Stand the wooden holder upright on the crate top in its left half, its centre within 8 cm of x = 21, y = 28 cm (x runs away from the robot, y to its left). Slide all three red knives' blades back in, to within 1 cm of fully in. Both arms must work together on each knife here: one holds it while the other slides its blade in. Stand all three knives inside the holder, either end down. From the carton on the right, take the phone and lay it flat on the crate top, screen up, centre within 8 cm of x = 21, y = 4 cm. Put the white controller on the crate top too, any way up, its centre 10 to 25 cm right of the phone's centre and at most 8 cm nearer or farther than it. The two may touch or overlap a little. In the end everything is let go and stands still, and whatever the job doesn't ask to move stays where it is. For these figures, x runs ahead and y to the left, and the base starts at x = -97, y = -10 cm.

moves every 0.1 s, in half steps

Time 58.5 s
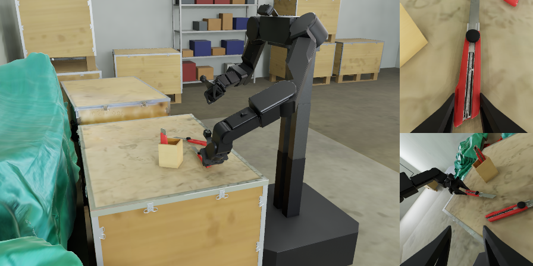C520 R514614664477527407432564535040e559598779 L507657578472571565591499541031e578577556

R513480441 L516460503507492509490
R511480440495498502500 L521464514514488515490
R511480440493498502500 L539474529519484519490
R512482443 L542476532520480522490
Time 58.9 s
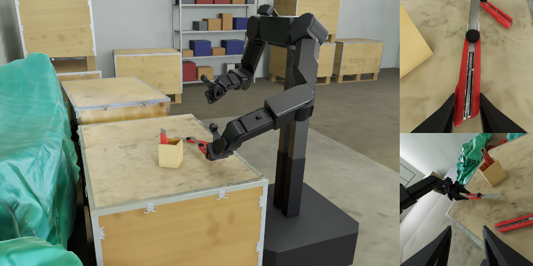C520 R515611654477526406431564534040e557604770 L511651582457561567586503551031e593581553

R510484442 L546474533521480524490
R510480442 L541472534522480523490
R510480442496500501500 L540470536522480523490
R512480443 L540470536521480524490
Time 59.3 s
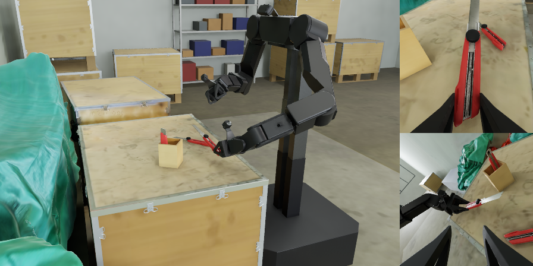C520 R515608644476525406432564535040e555609760 L518646588438542566575507566031e612587554

R512482443 L545470535521482524490
R510482442 L543470534520480522490
R507482443 L540468536522480523490
R507488443497500501500 L542468536522480523490
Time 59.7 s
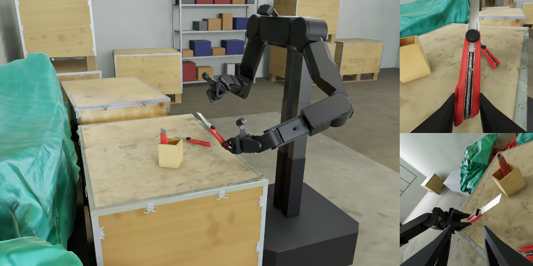C520 R517603634476523406431564533040e552613749 L526641594423522560562507578031e628591558

R507492443 L540470537522480523490
R506500443 L538468543524480523490
R500508445 L533470544524480523490
R498514446 L535472540524480523490
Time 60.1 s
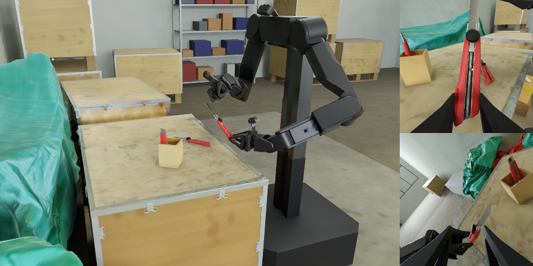C520 R517601624476521405430564532040e550615739 L534636601413501549549503587031e640594565

R495524449 L526478528516486516490
R493528453 L517484519509492510490
R494524468 L504484506506494508490
R497526473 L500490500502496505490
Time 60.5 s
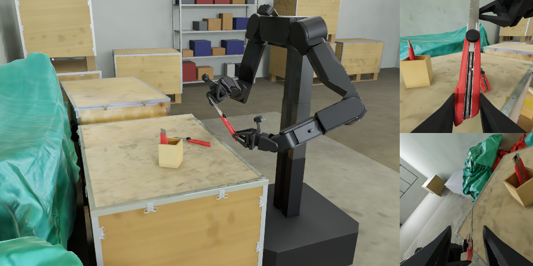C520 R516603617476522405431564532040e548616733 L537635604410493543544500590031e644596570

R500526475 L501494503
R504526472 L502494501
R507524479 L500494500
R507524486 L500496500
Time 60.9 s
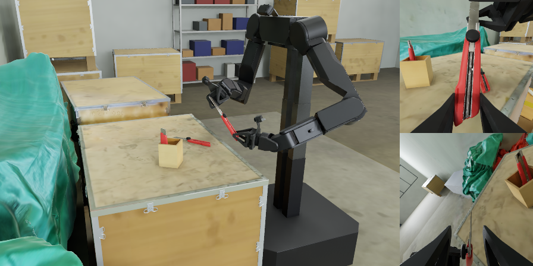C520 R516605614476522405431564532040e548616730 L537634604410493543543500590031e645596570

R508526488
R511526487
R513526488
R512526489
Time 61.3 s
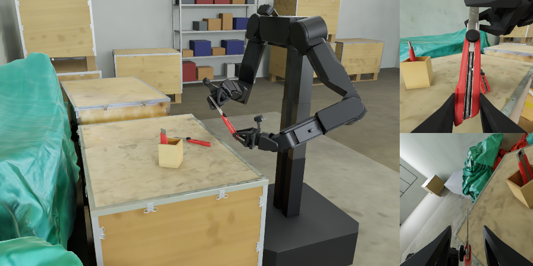C520 R517606612476522405430564532040e549616729 L537634604410492543543500590031e645596570

R511524493
R510520495
R510520495
R510518495
R510518495
R510520497
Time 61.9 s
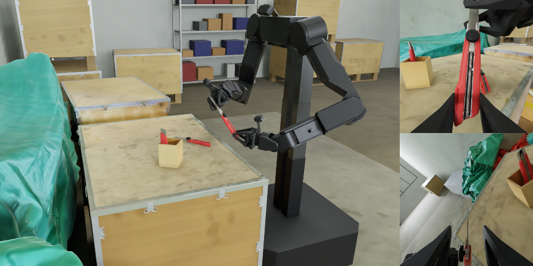C520 R517607612476522405430564533040e549617729 L537634604410492543543500590031e645596570

R507518498
R504512499
R501504498
hold
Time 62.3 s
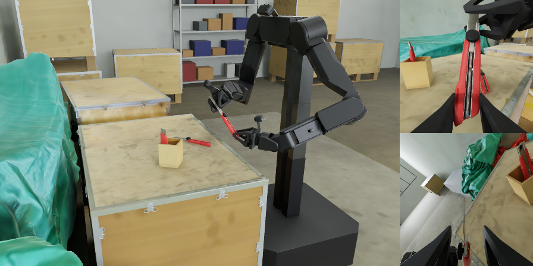C520 R518609612476523406431564533040e550617729 L537634604410492543543500590031e645596570

hold
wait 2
R501504503498502499486
R501506503498502499486
R505510504498500499493
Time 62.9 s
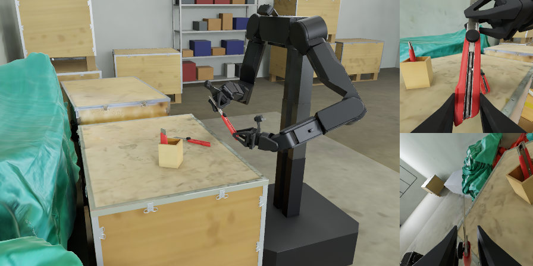C520 R518609612476522405431565533025e551617729 L537634604410492543543500590031e645596570

R502510505
R504512508498502499500
R503512510
R503512510
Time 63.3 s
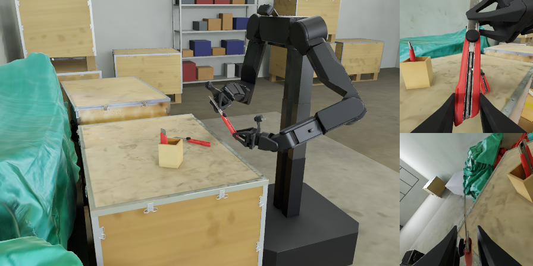C520 R520610612475520405432566532025e552618730 L537634604410492543543500590031e645596570

R497508508500502500500
R495508507
R497508508
R499512504
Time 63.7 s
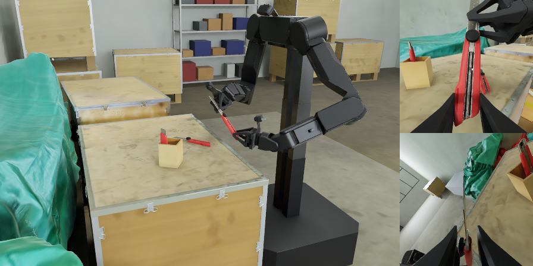C520 R520610612475520405432566532025e553618730 L537634604410492543543500590031e645596570

R501516503
R511526498
R518532491
R526540488
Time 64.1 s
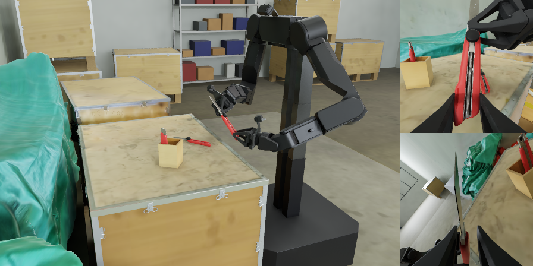C520 R522614611474520405431565532025e555618730 L537634604410492543543500590031e645596570

R527538484
R537548479
R542554477
R545558476501498496493
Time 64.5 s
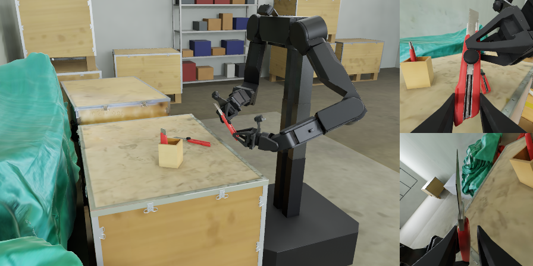C520 R527621608473519406431565533024e558620728 L537634604410492542543500590031e645596571

R545558476501498496493
R540554478503498497495
R531550484
R520536490
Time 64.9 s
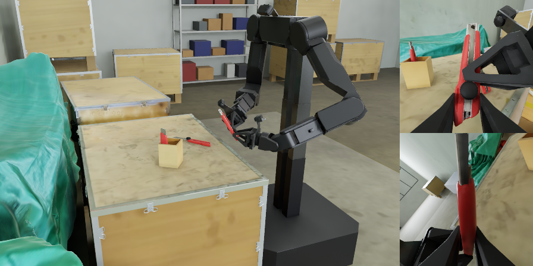C520 R533629604474519405431565532018e562621725 L537634604410492542543500590031e645596571

R515528495
R507518498
R507516498
R499504504503500499505
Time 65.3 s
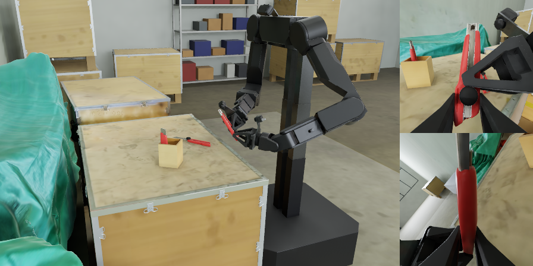C520 R534630603473519405431565532018e562621725 L537634603410492542542500591031e645596571

R492494510503500499505
R482476515
R474462518
R467456520
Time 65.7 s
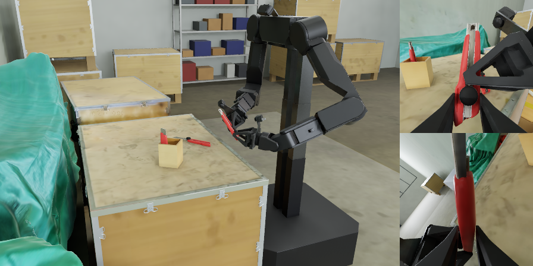C520 R534629605475522406432566533022e562621725 L537634604410492543543500590031e645596571

R463456521
R465458515 L501504498
R468460512496502505500 L501504498
R471464511
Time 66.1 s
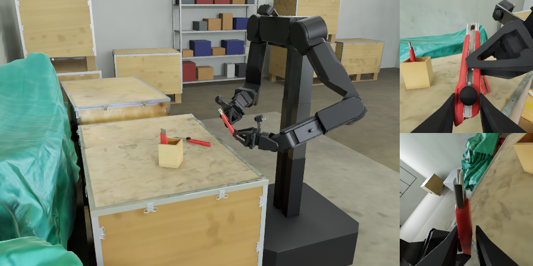C520 R531625607475522406432566533022e561620727 L537634604410492543543500590031e645596571

R473466511 L499504497
R473468511
R473468511 L501504498
R473468511 L501504498
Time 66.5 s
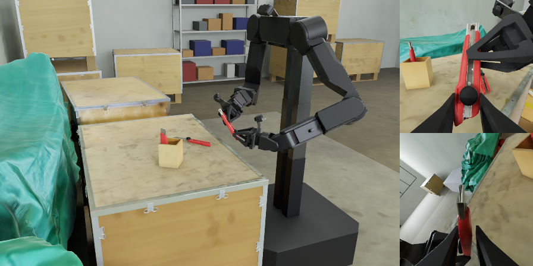C520 R529623608475522406432566533022e560620727 L537634604410492543543500590031e645596571

R478472509
R480476508
R483480507
R483482507
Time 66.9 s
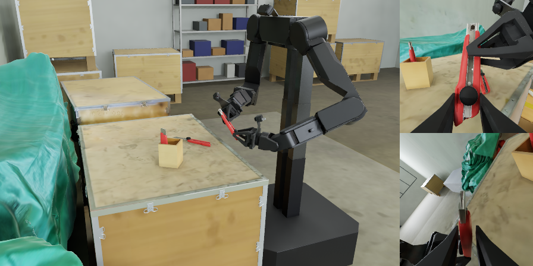C520 R528622608475522406432566533022e559620728 L537634604410492543543500590031e645596571

R483482507
R486486504
R493492502
hold
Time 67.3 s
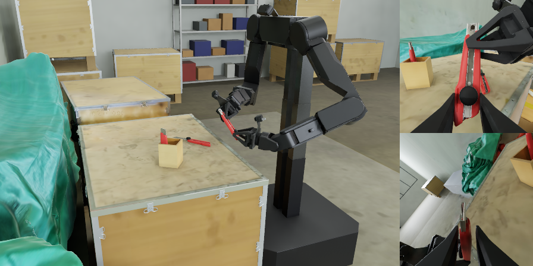C520 R526620609474520406432565533022e558620728 L537634604410492543543500590031e645596571

hold
hold
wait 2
R500500500500500500479
R500502500500500500479 L500500500
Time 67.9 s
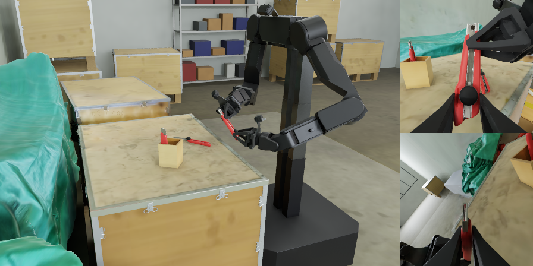C520 R526619609474520406432565533012e558619728 L537634604410492543543500590031e645596571

R500502500500500500489
R500502500500500500489 L500502500
R500502500500500500489 L500502500500500500520
L500500500500500500520
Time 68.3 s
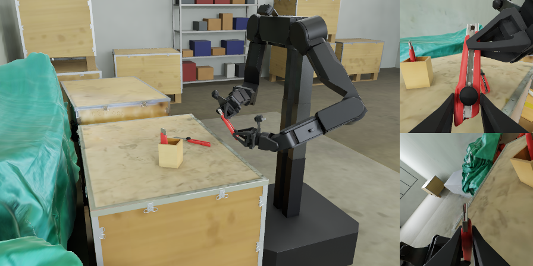C520 R526620609474521406432565533012e558619728 L537634604410492543543500590040e645596571

L500502500500502500516
hold
R496494501 L506508496
R492488504 L511510493
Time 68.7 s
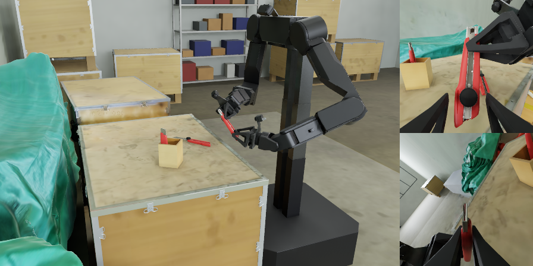C520 R526620609474521406432565533012e557619728 L537633604410490543543499590048e645596570

R483470507 L523516483
R478460509499498504490 L531518473
R464456506500492511490 L539512456
R452460504503486516490 L540502446
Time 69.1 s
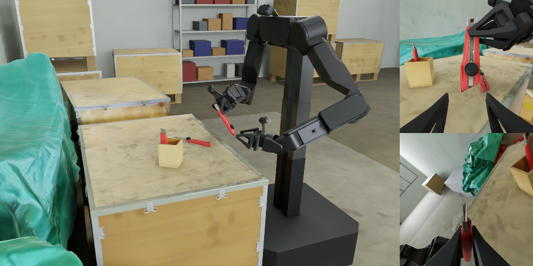C520 R521613610478521405428562531012e552617729 L542633599411490544544499590048e647593568

R438468501505482523490 L534486434
R433478497506480525490 L530478432
R427496495510482525490 L531478437
R424506499513482524490 L530478440
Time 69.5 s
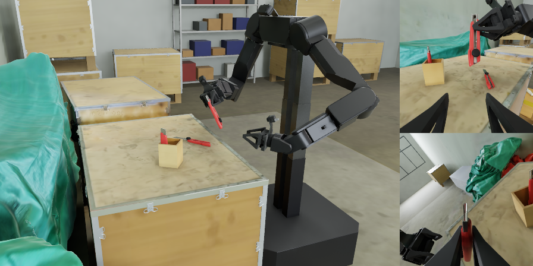C520 R510605609490519402414547518012e535610730 L547628587410490543544499590048e650584561

R426506499513482522490 L524486456
R423508500513484522490 L518492466
R426512499513484522490 L512500483
R427520502513482522490 L508506490
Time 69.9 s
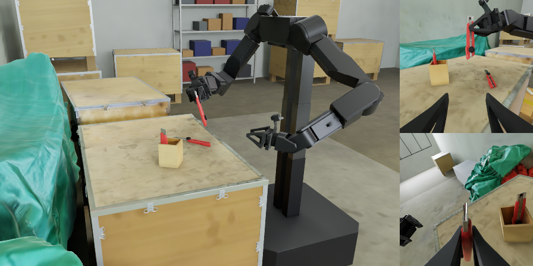C520 R497601609500523403405530507012e520599729 L549626583411491544544500590048e652580559

R429524502514484520490 L505506493
R430526505514488515490 L505506493
R447526505511492510490 L504506495
R456526504510494508490 L504506495
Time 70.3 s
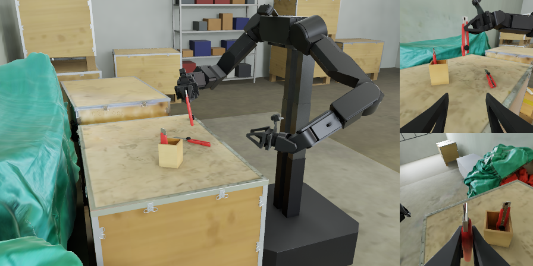C520 R487600609507528404402519498012e510590727 L549626582410491544544500590048e652580559

R465526502508494507490 L504506495
R465524502507496509490 L503504497
R471520503506496506490 L503502499
R478520501507496505490
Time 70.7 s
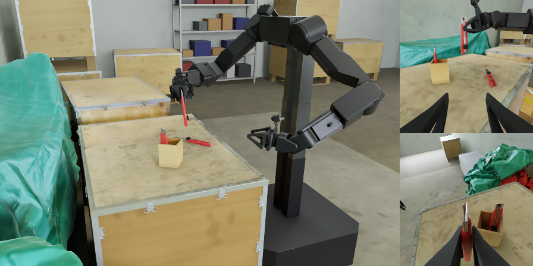C520 R482601610510530405401513494012e507585726 L550626582410492543544500590048e652579559

R483520500506498502490
R485518499506498502490
R487520500505498504490
R484518498505496504490
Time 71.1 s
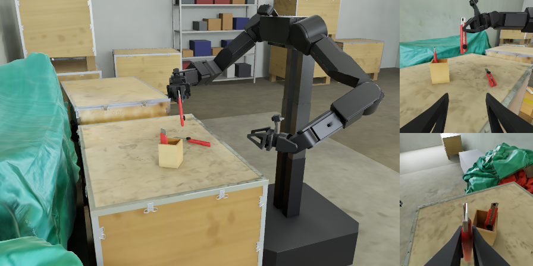C520 R479601610511532406401510492012e505583725 L550626582410492543544500590048e652579559

R488516498
R491516495
R502516494
R505516493
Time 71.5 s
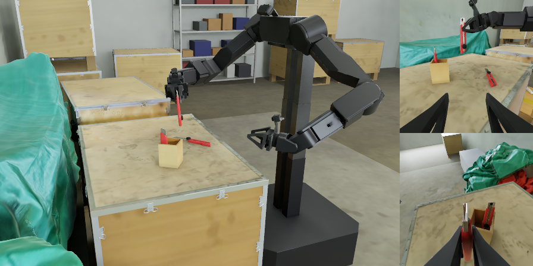C520 R477601611511533406401509492012e504581724 L550626582410492543544500590048e652579559

R506516494
R503512497
R503510499
R500508500
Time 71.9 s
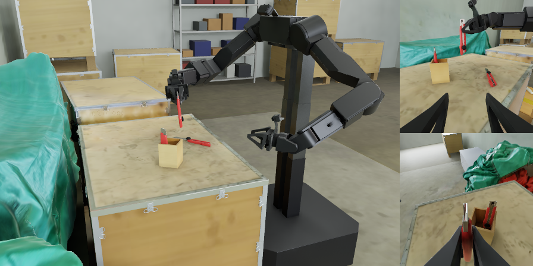C520 R477602610511533406401510492012e504581724 L550626582410492543544500590048e652579559

R502506501
R502504501
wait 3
R496502488500506500490
R490502475499512502490
R488500455499518502490
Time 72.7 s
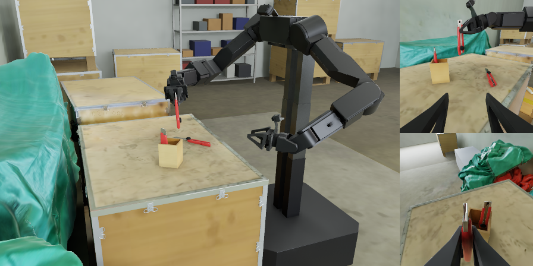C520 R475603607504535406400508499012e504582721 L550626582410492543543500590048e652579559

R486500444498524499490
R488500438497526497490
R483498439497526497490
R483502447498522499490
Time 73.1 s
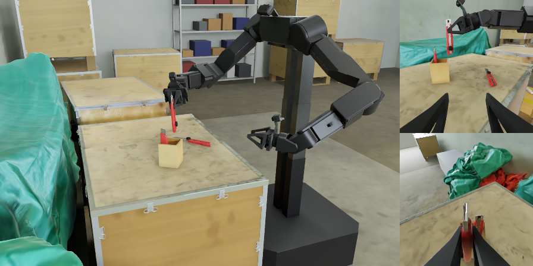C520 R471603595487534407402508517012e507585711 L550626582410492543543500590049e652579559

R479504457498520499490
R480506467499512497490
R482506474
R479504482
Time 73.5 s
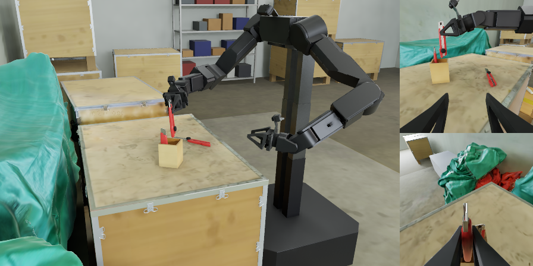C520 R470606588482534408403510523012e508585704 L550626582410492543543500590049e652579559

R475494487
R484492492
R491494497
R494502500
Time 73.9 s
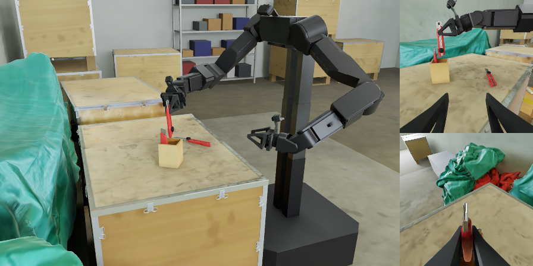C520 R468605587481534408403509523012e507584702 L550626582410492543543500590049e652579559

R494506500
R494516500
R496524501
R499534504
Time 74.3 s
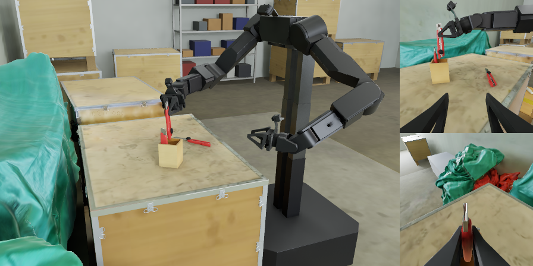C520 R467608587480533408403509524012e508584701 L550626582410492543543500590049e652579559

R498538506
R499544510
R499554515
R501562515
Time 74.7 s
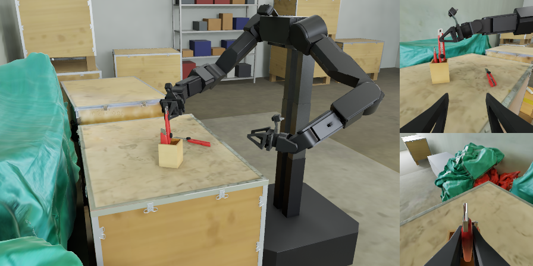C520 R466614588480532407403508523012e508584701 L550626582410492543543500590049e652579559

R498566516
R499564510
R502558507
R503546503
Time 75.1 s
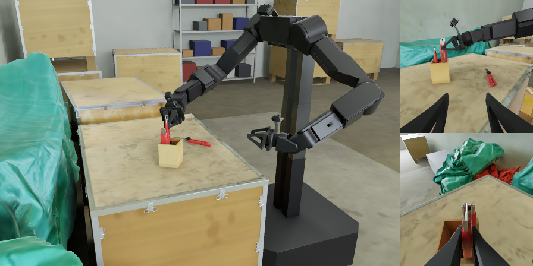C520 R466623589480533408403508524012e509585699 L550626582410492543543500590049e652579559

R502540505
R501536504
R501534503
R501524503
